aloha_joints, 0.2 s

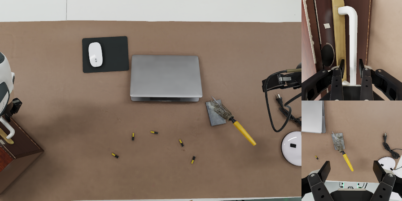R joints -2 1 3 -95 0 93 -1, 553 -385 311, -6 -1 -100, 7 -100 1, 88. L joints -4 9 0 -110 26 92 -53, 471 532 144, -43 43 -79, 56 -55 -61, 34. Camera 451 4 866, 12 -2 -99, -2 -100 2
[-0.065, 0.164, 0.006, -1.924, 0.458, 1.609, -0.931, 0.39, -0.030, 0.019, 0.047, -1.657, -0.007, 1.626, -0.023, 1.00]

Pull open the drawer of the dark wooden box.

[-0.066, 0.177, 0.003, -1.914, 0.458, 1.605, -0.931, 0.39, -0.030, 0.019, 0.047, -1.657, -0.007, 1.626, -0.023, 1.00]
